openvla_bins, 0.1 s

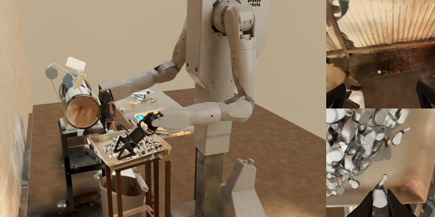R -352 128 2011, 1 96 29, -91 13 -40, 18. L -199 201 1431, -72 69 -7, -29 -20 94, 89. Base. Camera 922, 0 -94 -34

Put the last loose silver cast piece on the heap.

138 131 127 125 131 127 32 128 128 128 128 128 128 252 128 128 128
